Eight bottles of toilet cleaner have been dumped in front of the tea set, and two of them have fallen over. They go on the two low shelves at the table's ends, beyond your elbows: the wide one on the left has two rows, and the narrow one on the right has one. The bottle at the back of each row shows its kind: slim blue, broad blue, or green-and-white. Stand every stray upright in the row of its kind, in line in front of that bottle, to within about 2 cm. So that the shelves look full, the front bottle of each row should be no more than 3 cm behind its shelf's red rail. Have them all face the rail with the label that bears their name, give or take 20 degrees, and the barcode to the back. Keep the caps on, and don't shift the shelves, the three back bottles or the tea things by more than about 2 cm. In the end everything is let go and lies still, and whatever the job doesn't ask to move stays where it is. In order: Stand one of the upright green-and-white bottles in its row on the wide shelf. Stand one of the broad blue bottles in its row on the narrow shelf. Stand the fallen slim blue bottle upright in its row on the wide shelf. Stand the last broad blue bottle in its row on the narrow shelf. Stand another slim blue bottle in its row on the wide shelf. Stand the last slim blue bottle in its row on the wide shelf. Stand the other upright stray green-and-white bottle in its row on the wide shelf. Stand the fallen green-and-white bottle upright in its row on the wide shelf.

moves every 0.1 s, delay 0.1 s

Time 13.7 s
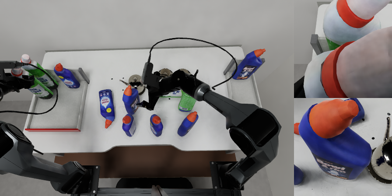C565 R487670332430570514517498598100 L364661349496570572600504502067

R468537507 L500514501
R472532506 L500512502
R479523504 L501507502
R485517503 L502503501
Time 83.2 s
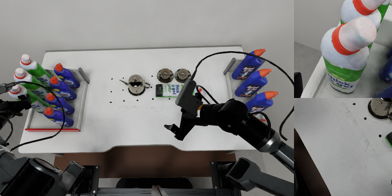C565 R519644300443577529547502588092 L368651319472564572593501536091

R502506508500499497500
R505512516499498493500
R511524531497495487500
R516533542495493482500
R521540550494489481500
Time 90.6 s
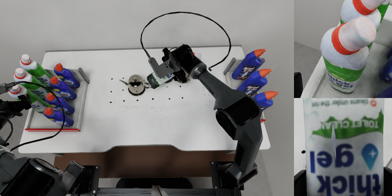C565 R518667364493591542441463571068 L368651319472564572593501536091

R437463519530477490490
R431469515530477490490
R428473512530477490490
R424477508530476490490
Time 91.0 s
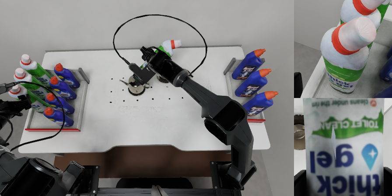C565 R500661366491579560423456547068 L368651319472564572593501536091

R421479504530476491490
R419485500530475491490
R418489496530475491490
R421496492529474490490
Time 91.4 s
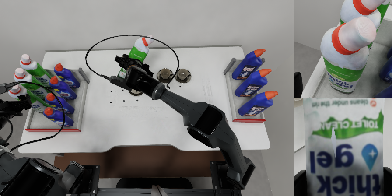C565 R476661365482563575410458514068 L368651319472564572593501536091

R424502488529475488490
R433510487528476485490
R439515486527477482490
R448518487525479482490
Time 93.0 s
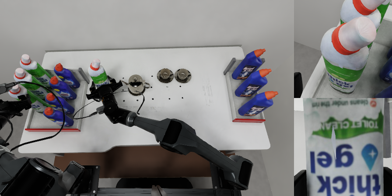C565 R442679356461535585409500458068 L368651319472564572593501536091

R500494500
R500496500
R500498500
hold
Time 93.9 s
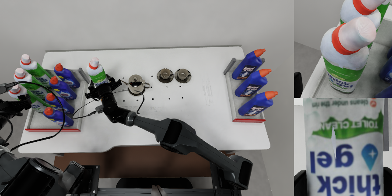C565 R441676357460533586409499458068 L368651319472564572593501536091

R502528500499503497490
R503529500499502498490
R503525501
R503517501
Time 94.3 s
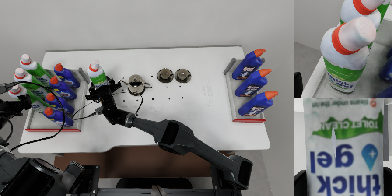C565 R441682356462534586409499460068 L368651319472564572593501536091

R502512501
R503511501500501498525
R503511500500501498525
R503511500500501498519
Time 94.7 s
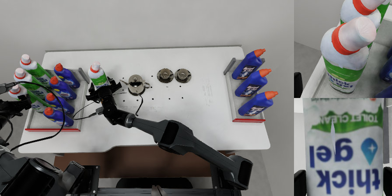C565 R440676357460530587409498459090 L368651319472564572593501536091

R504524500497502496500
R505535499496502495500
R504533498496501495500
R503526498497501496500
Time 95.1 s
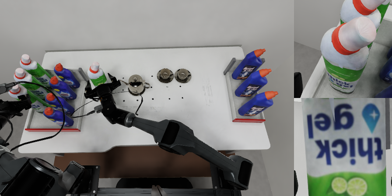C565 R441680357462532587408500460091 L368651319472564572593501536091

R504516493497500497500
R505507488498500498500
R509498480
R511484474
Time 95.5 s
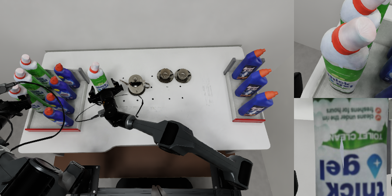C565 R443687353464537586408503460091 L368651319472564572593501536091

R512475469
R513473466502500503500
R511477470
R510480476
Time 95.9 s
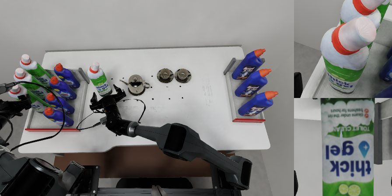C565 R448682342464537586408502460091 L368651319472564572593501536091

R506485487
R503488495
R502490500
R502491502
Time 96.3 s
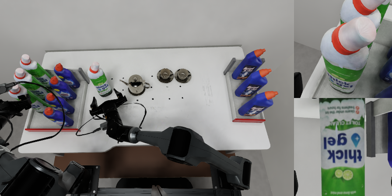C565 R448680338463536586408502460091 L368651319472564572593501536091

R501491502
R501490502
R501492502
R501495502
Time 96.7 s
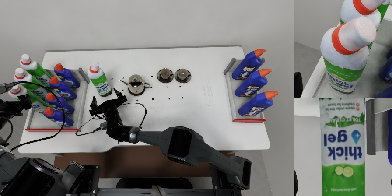C565 R448678338463535586408501460091 L368651319472564572593501536091

R501498502
hold
hold
hold
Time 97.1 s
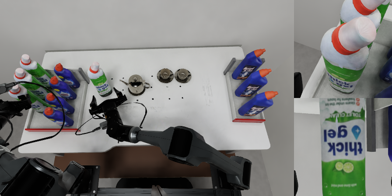C565 R448678338463535586408501460091 L368651319472564572593501536091

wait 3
R507500501497503501500 L508498499499500500509
R515500503495506503500 L516496499498500500509
R532499507490512507500 L533492497497500499500
R546499510486518510500 L548491496497501499500
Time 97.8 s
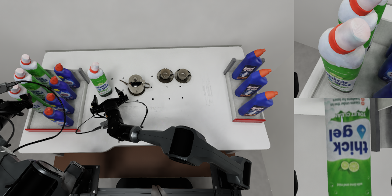C565 R455677340468539587406496467091 L375647318472564571593502536099

R557499511483523513500 L559493496497502497500
R563499510481525515500 L563496497497503496500
R565500506481526516500 L562499500497505495500
R565500503482526516500 L561501502496506495500
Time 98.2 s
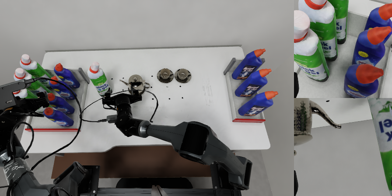C565 R473675343483550585402479493091 L394644319477567571595500531099

R564500500483527517500 L558504507495507494500
R563500498484527517500 L556505511494507494500
R562500496485527517500 L553506518493505495500
R561500494485528517500 L551507525493504496500
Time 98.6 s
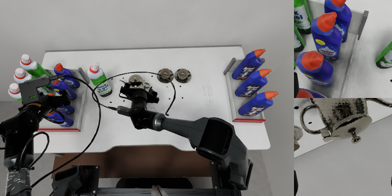C565 R494673343499562578411464527091 L414644322488571569598495522099

R556499492487527517500 L550510533492501499500
R552499491488525517500 L550513538492500501500
R539501492491519513500 L548513540495497504500
R528502493493515510500 L545512540498496505500
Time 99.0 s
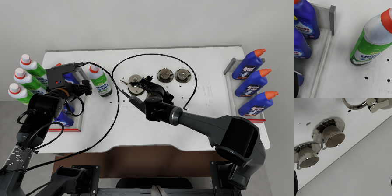C565 R513671342509572569430455555091 L432648334490578562598497520099

R513503495496508506500 L536509532501495505500
R504503496497504504500 L527507525501496504500
R499503497498501502500 L514505514501497503500
R498503498 L506504507
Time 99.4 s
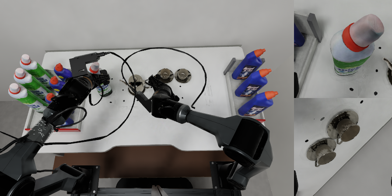C565 R516671341511574566436454561091 L441650343483576562597500526099

R498502498 L502504503
R498502498 L502504502
R498502499 L503504502
R498501499 L502503501
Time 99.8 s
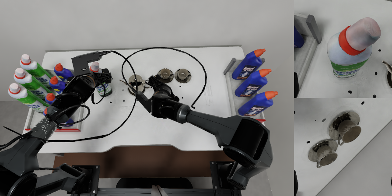C565 R516672340511575566436454562091 L442651343483576562597501526099

hold
hold
hold
L498508507
L496515513
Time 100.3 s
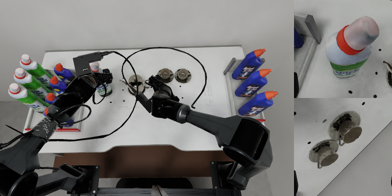C565 R516672340510575565436455562091 L442652344482576562597502525099

L495527524500499500500
L494535531501498500500
L493536530
L493532526
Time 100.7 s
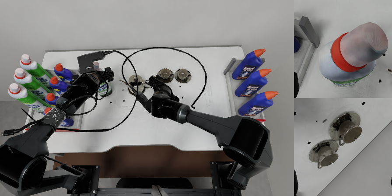C565 R516672340510575565436455562091 L440661352480577561596503527099

L494522519
L496516513
L498508507
L499504504
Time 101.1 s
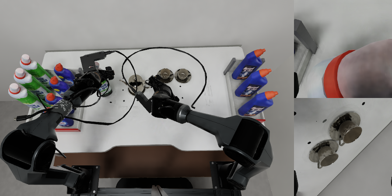C565 R516672340510575565436455562091 L438668357480576561596503527099

L499501502
hold
L499500501501500499460
L499500501501500499460
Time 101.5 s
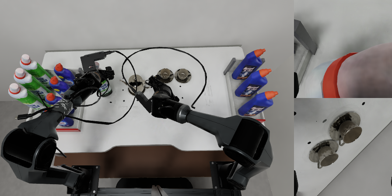C565 R516672340510575565437455562091 L439668357480576561596503527084

L500501500501500499460
L500501500500500499460
L500501499500500499460
L500501499500501500460
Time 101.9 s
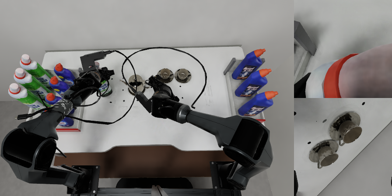C565 R516672340510575565437455562091 L438668357480576562596502528065

hold
L501494500
L501487501501501499490
L501477500
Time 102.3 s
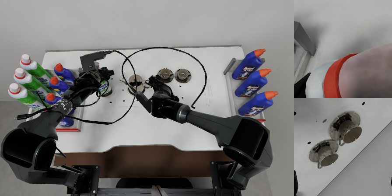C565 R516672340510575565437455562091 L438668357481576562596502527065

L500468500
L499462500
L499457502504499500490
L501459505506500500490
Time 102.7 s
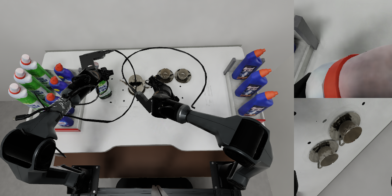C565 R516672340510575565437455562091 L437666355480580557596505528065

L502463507508500499490
L503468507508501499490
L503470506507501499490
L503470506507501499490
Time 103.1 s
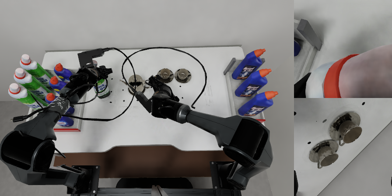C565 R516672340510575565437455562091 L437664356479580557596505528065

L504470506508501498490
L503475506507501499490
L503484504505501499490
L501493503
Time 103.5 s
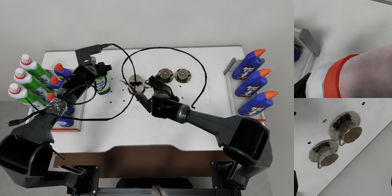C565 R516672340510575565437455562091 L438657357481577561596502528065

L500498501
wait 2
L495497494499501500490
L489494486497501500490
L478489470494502499490
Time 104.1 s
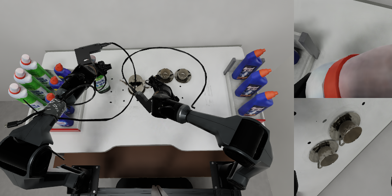C565 R516672340510575565437455562091 L438655356482576563597502526065

L469488455491502498490
L463488441489503497490
L463489434489504496490
L467491430489505494490
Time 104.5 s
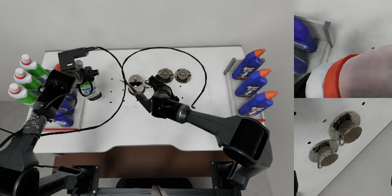C565 R516672340510575565437455562091 L424647337486581556597501522065

L472493429490505492490
L476496429491504492490
L477499429491503492490
L474502439492502497490
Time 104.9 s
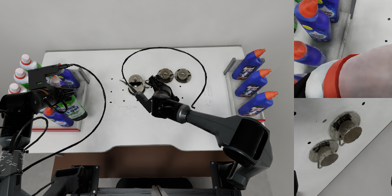C565 R516672340510575565437455562091 L414643315491586551598498521065

L470504450494502501490
L459504467495504507490
L449503479496506510490
L442504495498510508490
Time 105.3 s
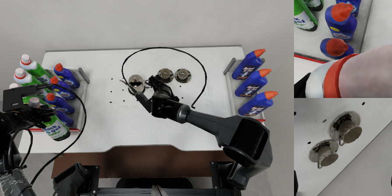C565 R516672340510575565437455562091 L399642300482587545598510520065

L438506508500513506490
L440513525506517499490
L442518537512520494490
L449525544517520490490
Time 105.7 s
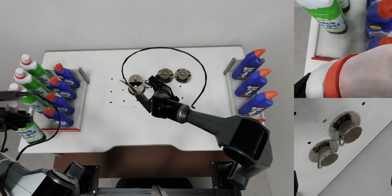C565 R516672340510575565437454562091 L376646304489586550599513500065

L456530545519519488490
L470528535516514489490
L481524526513510490490
L493513516509505492490
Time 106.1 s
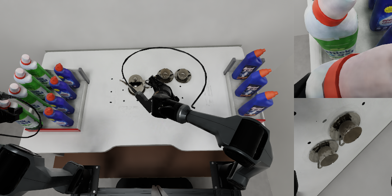C565 R516672340510575565437454562091 L365655313503580560599507485065

L500505511507502493490
L503500509506500493490
L504498508506499493490
L504499508505499493490
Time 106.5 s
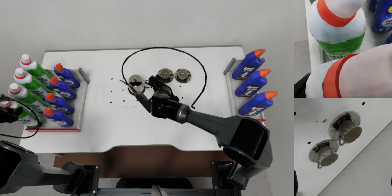C565 R516672340510575565437454562091 L364657314505579561598507483065

L505499508505499493490
L504499507504499494490
L504499505503500495490
L504500502502500497490
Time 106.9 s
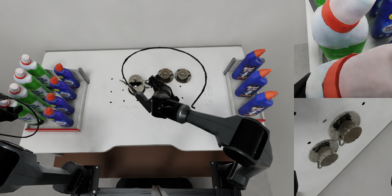C565 R516672340510575565437454562091 L364657316506577564599504485065

L504500500
L503500500
L503501499
L502501499
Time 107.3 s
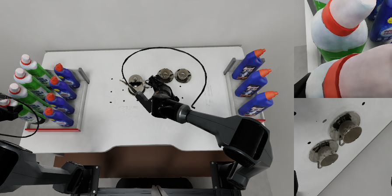C565 R516672340510575565437454562091 L364656316507576565599503485065

L502501499
hold
hold
hold
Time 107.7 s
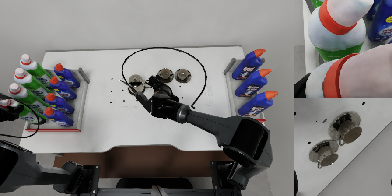C565 R516672340510575565437454562091 L365657316508576564599502485065

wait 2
L500507500
L499514500
L499518500
L496519501
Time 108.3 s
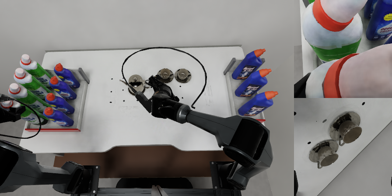C565 R516672340510575565437454562091 L366660315509576564599502484065

L495517501
L495515501
L496510501
L497507501
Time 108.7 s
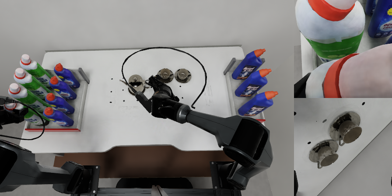C565 R516672340510575565437454562091 L366663315508576565599503484065

L497505501499500499528
L497505501499500499528
L497505501499499499522
L500509498
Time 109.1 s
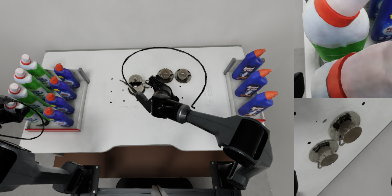C565 R516672340510575565437454562091 L364661317507574567599504485091

L501511497497501498500
L501510497497500499500
L500509497
L500502492
